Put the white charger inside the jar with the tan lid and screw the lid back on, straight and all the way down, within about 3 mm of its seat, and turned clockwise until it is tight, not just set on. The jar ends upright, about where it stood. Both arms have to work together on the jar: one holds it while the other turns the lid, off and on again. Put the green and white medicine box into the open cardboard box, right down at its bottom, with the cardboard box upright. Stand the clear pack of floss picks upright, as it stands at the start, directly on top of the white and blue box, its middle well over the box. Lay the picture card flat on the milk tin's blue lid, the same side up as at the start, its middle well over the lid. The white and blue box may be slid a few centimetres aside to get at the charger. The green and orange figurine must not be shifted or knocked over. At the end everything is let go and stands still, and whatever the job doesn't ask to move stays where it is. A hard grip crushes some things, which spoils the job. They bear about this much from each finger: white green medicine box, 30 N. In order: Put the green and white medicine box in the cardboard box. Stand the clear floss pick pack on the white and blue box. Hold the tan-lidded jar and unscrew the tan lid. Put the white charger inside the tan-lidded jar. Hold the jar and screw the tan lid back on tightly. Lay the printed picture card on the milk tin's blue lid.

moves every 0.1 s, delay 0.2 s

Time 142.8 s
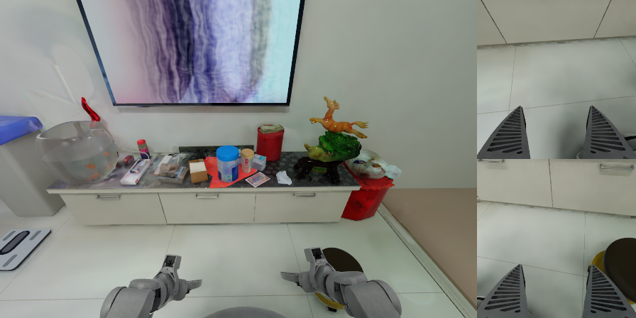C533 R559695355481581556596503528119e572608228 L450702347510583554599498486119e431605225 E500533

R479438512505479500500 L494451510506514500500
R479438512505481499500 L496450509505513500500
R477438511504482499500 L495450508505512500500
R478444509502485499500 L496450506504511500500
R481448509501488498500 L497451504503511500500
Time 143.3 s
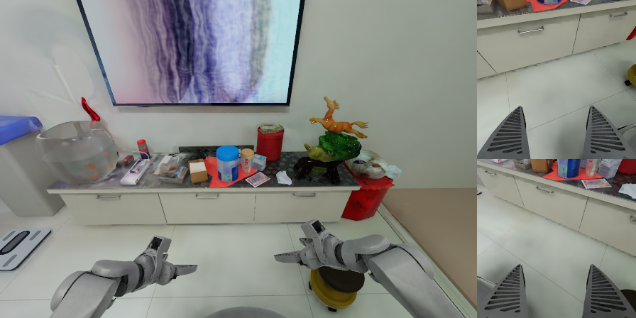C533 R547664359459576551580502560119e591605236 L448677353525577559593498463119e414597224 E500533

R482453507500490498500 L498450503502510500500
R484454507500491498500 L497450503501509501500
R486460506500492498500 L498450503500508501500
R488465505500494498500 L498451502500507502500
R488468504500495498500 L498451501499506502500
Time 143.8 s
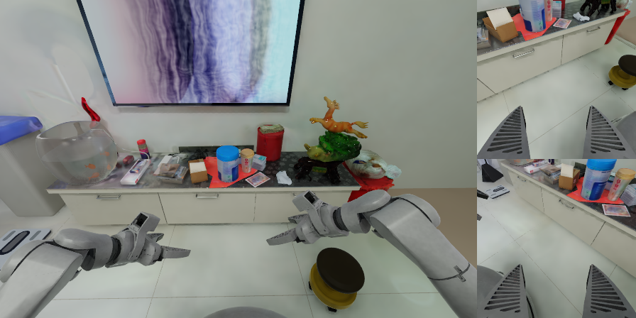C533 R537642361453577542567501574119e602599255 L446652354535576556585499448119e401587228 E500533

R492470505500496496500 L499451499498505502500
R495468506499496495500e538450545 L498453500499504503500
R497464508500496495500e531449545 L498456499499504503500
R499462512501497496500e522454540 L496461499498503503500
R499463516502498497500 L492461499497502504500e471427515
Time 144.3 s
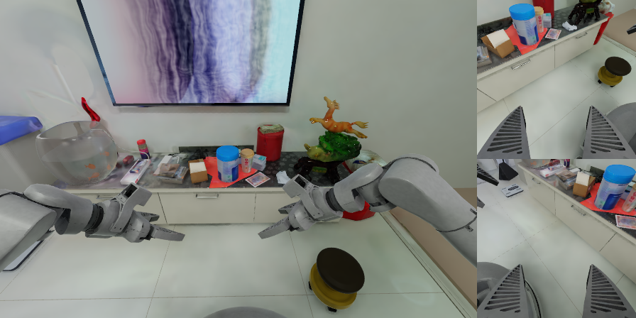C533 R528631357450580534559503580119e613585272 L448629353538577550580499441119e391573237 E500533

R496469512501498498500 L491463499497501505500e479435514
R495474507501497498500e506471524 L491466501498501504500e487445512
R496478507501498498500 L491476503500501504500
R497479509502499499500 L495485502
R498488505 L498492500
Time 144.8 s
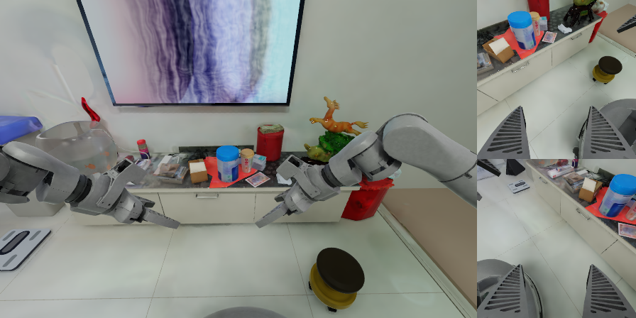C533 R525618360451582531555502583119e618571285 L446614352536581546579500438119e382550242 E500533

R500496503e502492504 L498498500e499489500
Re503494502 L499500500e499491500
R501498503
hold
hold
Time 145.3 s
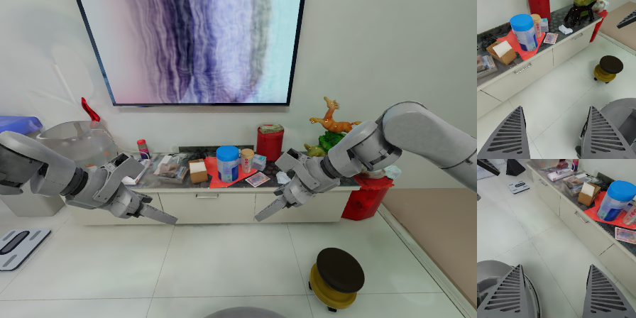C533 R525615361452582531555500584119e618567288 L445612352536581546579501438119e382545242 E500536

hold
E500594
E500594
E500549
E500509
hold
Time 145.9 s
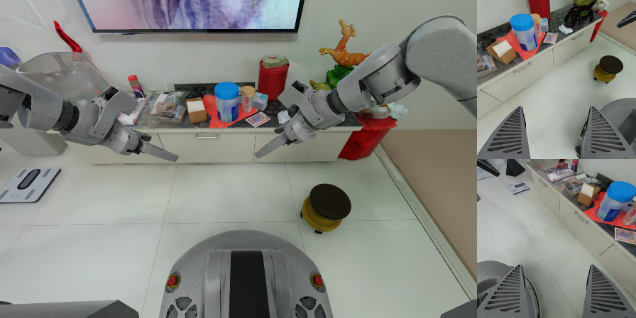C549 R522610361452582532556500583119e614561287 L442607354537581545578500437119e377540246 E500550

hold
B505500499
B510501498
B515501498
B519501498
B521501498
B522502498
B522502498
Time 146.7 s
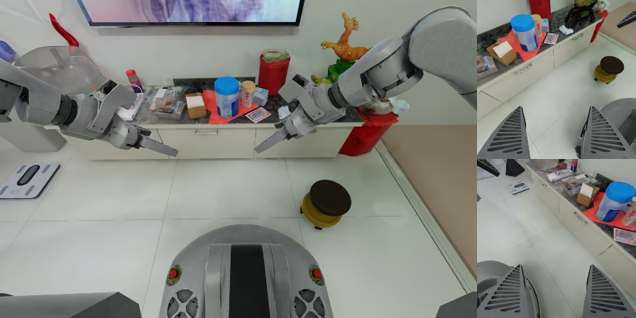C551 R521611363452582532556500583119e614562289 L441607354536581546578500438119e377541245 E500551

B522502498
B522503498
B522503498
B522503498
B522503497
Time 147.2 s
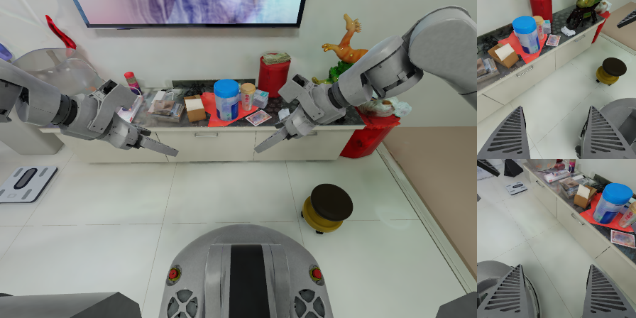C551 R522612360452582532556500583119e615563286 L443608352536581546578500437119e378542243 E500551

B522503497
B522503497
B522503498
B522503498
B522503498
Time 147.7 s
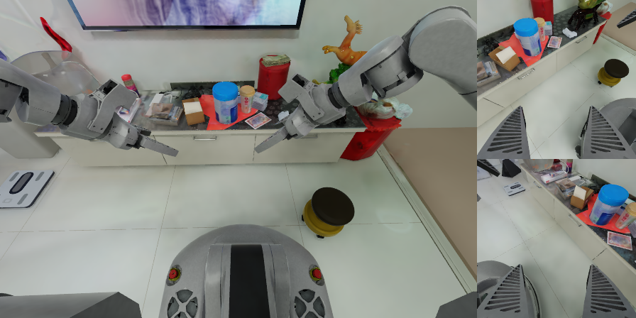C551 R523609365452582532555500583119e616560291 L444605356536581546578500438119e380539247 E500551

B522503497
B522503497
B522503497
B522503498
B523503498
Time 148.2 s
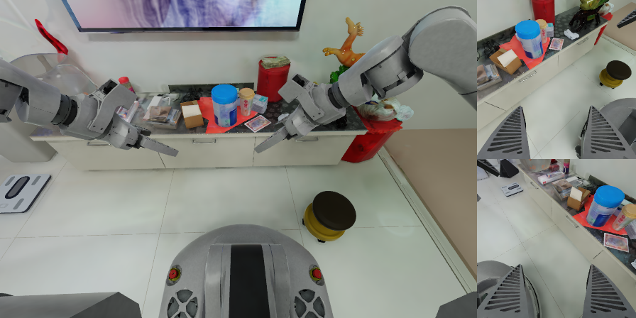C551 R523612361452582532556500583119e615563286 L443609353536581546578500437119e378542244 E500551

B523502498
B523502497
B522502497
B522503497
B522503498
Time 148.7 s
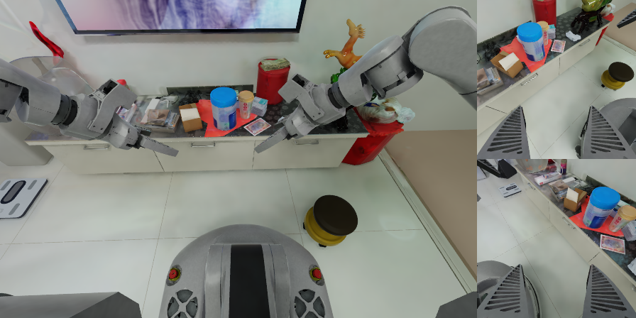C550 R517611365451582531554500584119e611562292 L438608355535581546579500439119e375541245 E500551

B522503498
B522503498
B522503497
B522503497
B522503498
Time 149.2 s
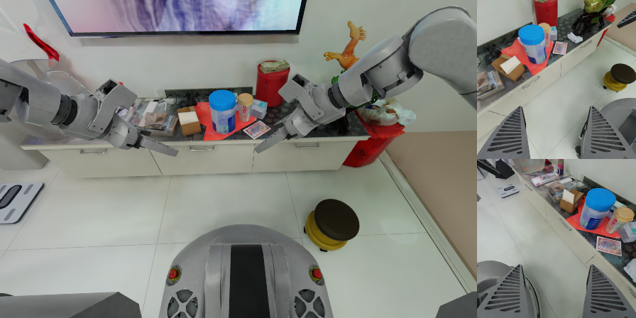C551 R522610363452582532556500583119e614562288 L442607354536581546578500437119e377540246 E500551

B522503498
B522503498
B522503497
B522503497
B522503497
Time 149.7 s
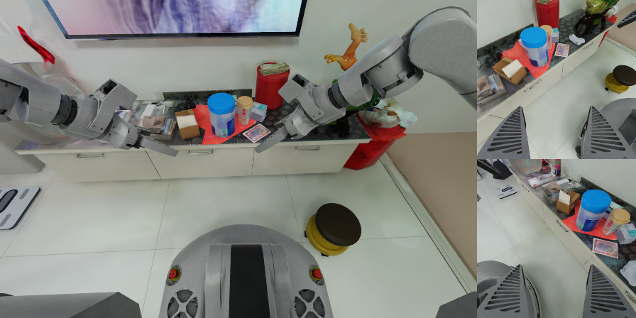C551 R523606362452582532556500583119e615557287 L443603354537581546578500437119e378536245 E500551

B522503498
B522503498
B522503498
B522503498
B522503497
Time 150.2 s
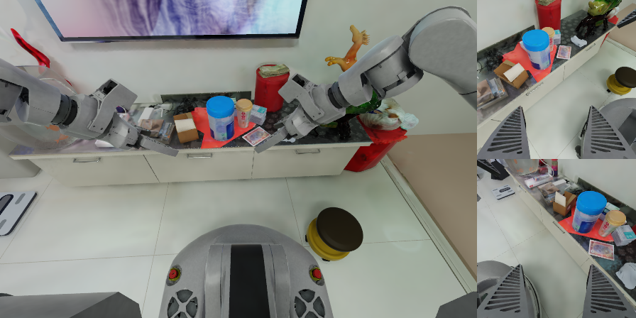C550 R521609363452582533557500582119e613561287 L441606355537581545577500437119e375540247 E500551

B522503497
B522503497
B522503498
B522503498
B522503498
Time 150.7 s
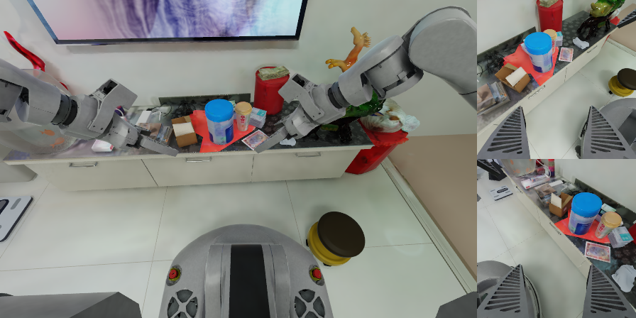C551 R526607363452582532556500583119e618558288 L446603355537581546578500437119e381537246 E500551

B522503497
B522503497
B522503497
B522503498
B522503498
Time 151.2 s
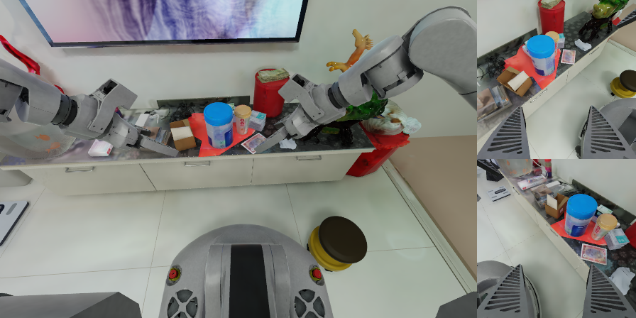C551 R521608359452582532556500583119e614559285 L442604351536581546578500437119e377538243 E500551

B522503498
B522503497
B522503497
B522503497
B522503498
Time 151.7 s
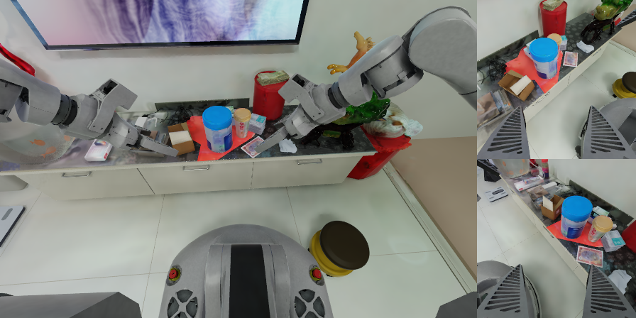C551 R525607361452582532555500583119e618559288 L446604352536581546578500438119e382537243 E500551

B522503498
B522503498
B522503497
B522502497
B522502497
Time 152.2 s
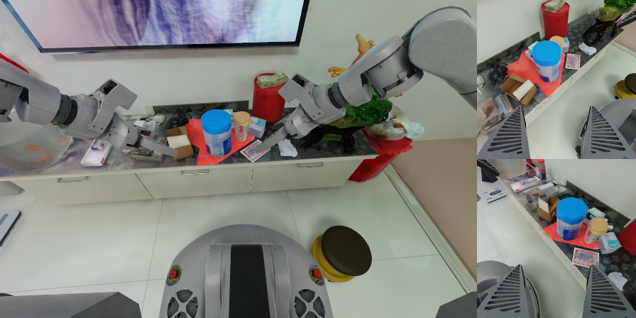C550 R521608364452582532556500583119e613559289 L441605357537581545577500437119e375538248 E500551

B522502498
B522502498
B522502498
B522502498
B522502497
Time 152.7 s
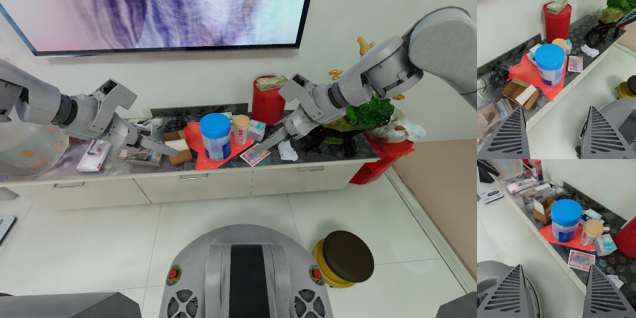C551 R523608362452582532557500582119e615559287 L444604355537581545577500437119e378538247 E500551

B522502497
B522502497
B522502498
B522502498
B522502498
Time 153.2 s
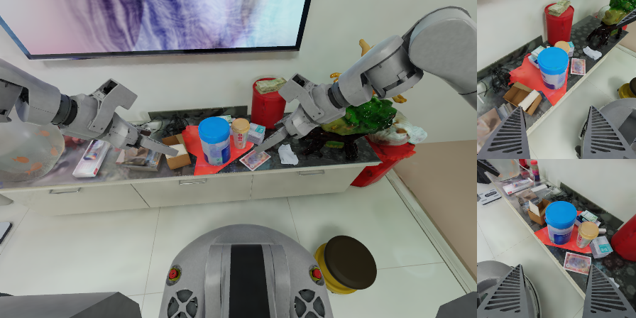C552 R524612361452582532556500583119e616563287 L444609353536581546578500438119e380542244 E500551

B522502498
B522502497
B522502497
B522502497
B522501498
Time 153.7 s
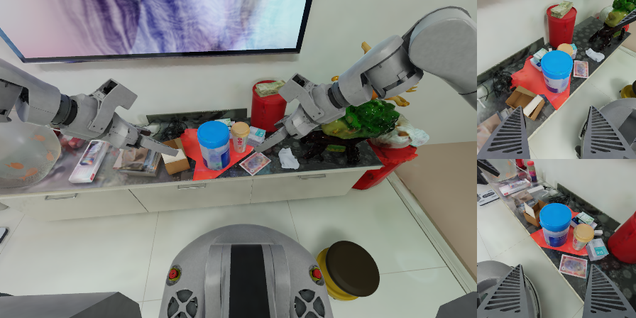C551 R523611362452582532555500583119e616562288 L444608353536581546578500438119e380541244 E500551

B522501498
B522501498
B523501497
B523501497
B523501498
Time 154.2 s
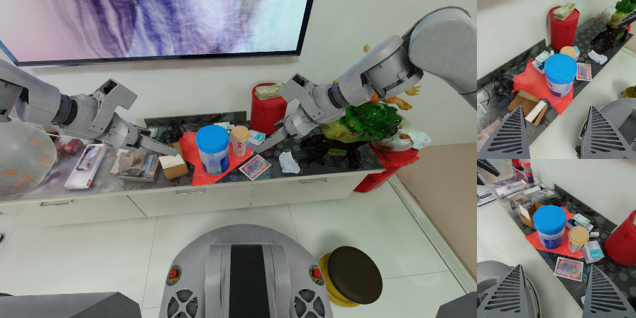C550 R522609364452582532556500583119e614560289 L442605356537581546578500437119e377539248 E500551

B522501498
B522501498
B522501498
B522500497
B522500497
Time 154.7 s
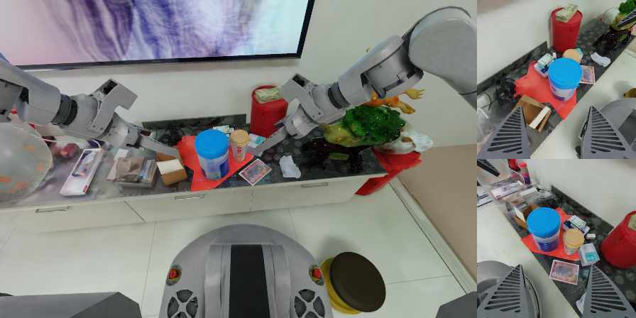C550 R516610365452582532556500583119e609561290 L437607356536581546578500437119e372540248 E500551

B522500497
B522500498
B522500498
B522500498
B523500497
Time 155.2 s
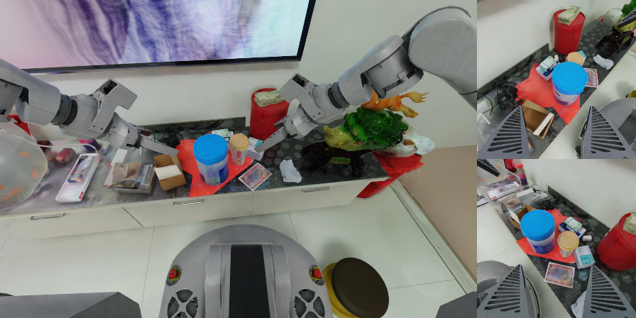C550 R522610363452582532556500583119e615561288 L443607355536581546578500437119e378540247 E500551

B523500497
B523500497
B523500498
B522500498
B522500498
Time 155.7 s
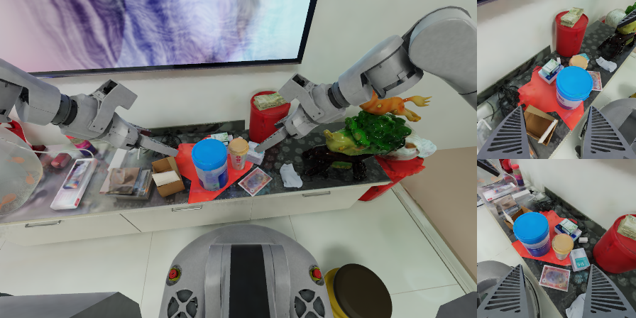C551 R521610360452582532556500583119e613561285 L442607352537581546578500437119e376540244 E500551

B522500497
B522500497
B522500497
B522500498
B522500498
